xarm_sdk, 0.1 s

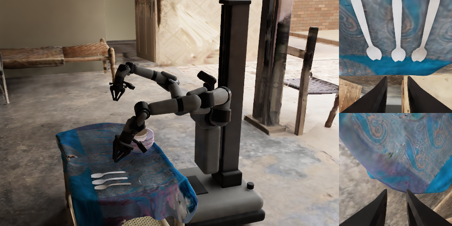R 474 -361 172, 27 27 -93, 66 64 38, 24. L 584 291 109, 48 0 -88, -5 100 -2, 25. Base. Camera 784 1735 846, -28 -90 -34, -96 29 0
right.set_servo_cartesian([474.2, -361.5, 171.7, 157.8, -0.1, 134.2])
right.set_gripper_position(226)
left.set_servo_cartesian([584.3, 291.3, 109.3, -178.5, 28.8, -176.4])
left.set_gripper_position(235)
base.move(0.0, 0.0, 0.0)

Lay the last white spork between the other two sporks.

right.set_servo_cartesian([474.2, -361.6, 171.5, 157.8, -0.2, 134.2])
right.set_gripper_position(233)
left.set_servo_cartesian([584.3, 291.7, 111.4, -178.5, 28.8, -176.4])
left.set_gripper_position(243)
